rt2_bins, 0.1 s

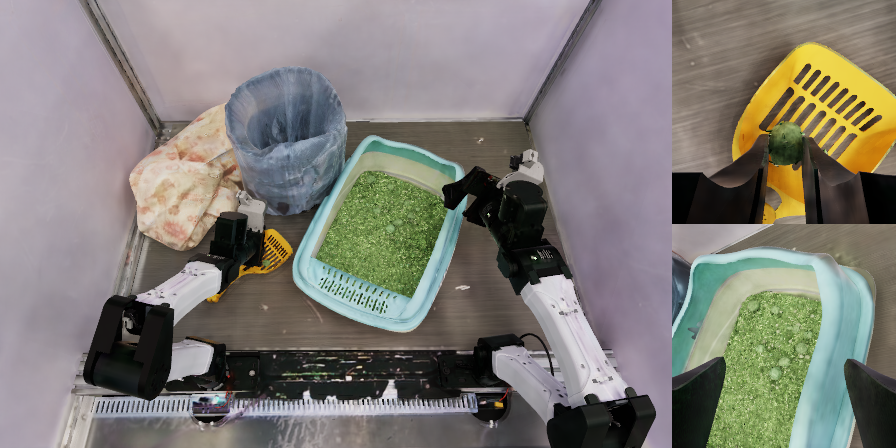R 320 -250 249, 93 9 -36, -9 -89 -44, 87. L 297 227 43, 68 -18 -71, -26 -97 0, 22. Camera -154 28 978, 49 0 -87, -1 -100 0

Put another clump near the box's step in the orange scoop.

0 128 128 128 128 128 128 0 128 128 128 128 128 128 210
